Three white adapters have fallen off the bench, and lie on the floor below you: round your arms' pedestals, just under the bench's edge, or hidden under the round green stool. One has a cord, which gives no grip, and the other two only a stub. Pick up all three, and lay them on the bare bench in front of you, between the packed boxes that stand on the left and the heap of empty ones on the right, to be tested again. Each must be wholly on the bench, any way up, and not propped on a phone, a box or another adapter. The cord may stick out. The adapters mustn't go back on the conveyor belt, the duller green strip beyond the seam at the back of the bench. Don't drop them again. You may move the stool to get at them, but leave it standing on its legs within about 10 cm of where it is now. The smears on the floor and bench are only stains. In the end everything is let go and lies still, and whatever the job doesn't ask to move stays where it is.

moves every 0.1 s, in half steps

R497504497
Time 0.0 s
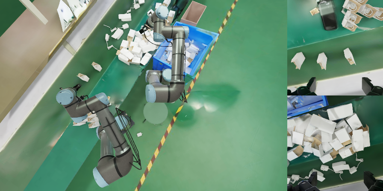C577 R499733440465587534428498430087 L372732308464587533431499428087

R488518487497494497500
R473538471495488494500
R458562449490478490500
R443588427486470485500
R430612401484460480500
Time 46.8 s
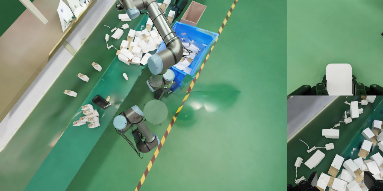C577 R463726478496591541599497515087 L483999215459591492480500598045

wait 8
L504482502
L510462502
L515424508504500502490
L521392508507500502490
L521358516513500505490
L518334525518500508490
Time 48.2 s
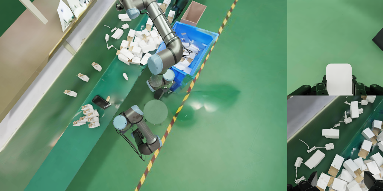C577 R463726478496591541599497515087 L484999217458590495480496598045

L516318534521498511490
L510356531517498509490
L509352536518498511490
L507348543517496512490
L507334551517494512490
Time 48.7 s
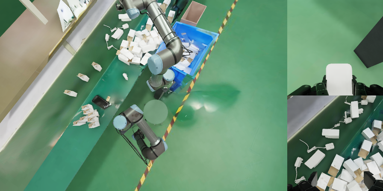C577 R463726478496591541599497515087 L486983222453588503480486597045

L509322560516492515490
L507360548512492510490
L507356551511492512490
L507352557511490512490
L505338564509488513490
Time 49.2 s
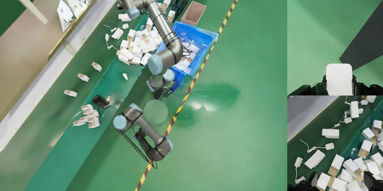C577 R463726478496591541599497515087 L487960230447584507477478595045

L505370553507490510490
L504362557507488510490
L504356562507486510490
L503342571507484510490
L504328578507482510490
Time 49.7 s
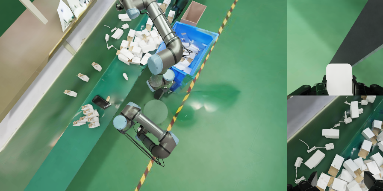C577 R463726478496591541599497515087 L487938240442581507472472592045

L504366562505486509490
L502364567504486507490
L500360571504484507490
L500346579504482507490
L498334586503480506490
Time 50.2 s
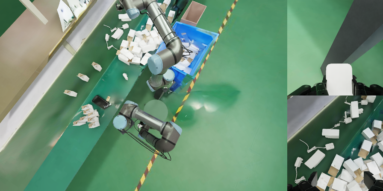C577 R463726478496591541599497515087 L488916250438578504466469589045

L498370571501484504490
L495366573503484503490
L493364578501482501490
L493350586503480500490
L490338594501478499490
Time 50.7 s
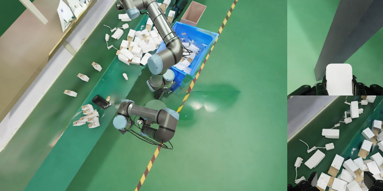C577 R463726478496591541599497515087 L487895262436577499459467585045

L490374575501484499490
L485370577502482496490
L482368580502482493490
L477354590502478490490
L473344597503476486490
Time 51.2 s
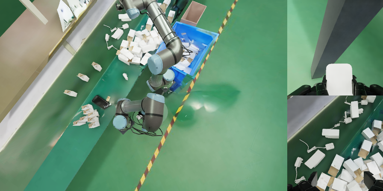C577 R463726478496591541599497515087 L486874274439579493450468580045

L476378577503482489490
L468378580503482483490
L460376584503480480490
L449368594505478473490
L438360604505476468490
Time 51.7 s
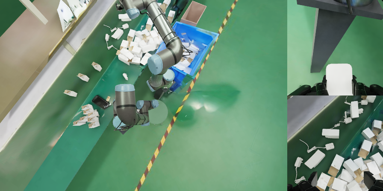C577 R463726478496591541599497515087 L481854287447584488439472574045

L448392582505480473490
L442394587507480472490
L437396594507478469490
L437388614505476470490
L438382629504474472490
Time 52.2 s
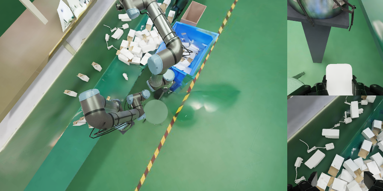C577 R463726478496591541599497515087 L473838302463592485427481565045

L451408603503480480490
L448406609500480486490
L444404613498480489490
L435396624492480491490
L444418599492484494490
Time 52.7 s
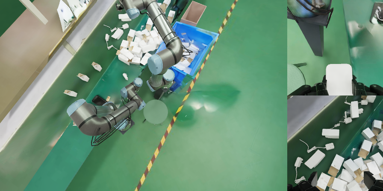C577 R463726478496591541599497515087 L465823319472594481419488557045

L437416603490484495490
L451440573492488497490
L466458551496492498490
L479474530
L488486517
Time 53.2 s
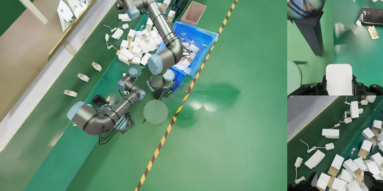C577 R463726478496591541599497515087 L459814329475594476416491553045

L494494508
L496496504
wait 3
L494500514
L477502549497496500490
L450510599493494498490
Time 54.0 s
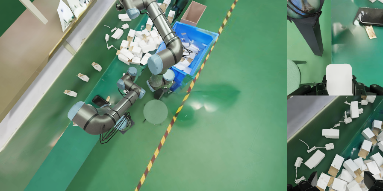C577 R463726478496591541599497515087 L458814332475594476415491552045

L410526653489490500490
L360548693486486497490
L376544660487488498490
L339566664486488497490
L312582651486488497490
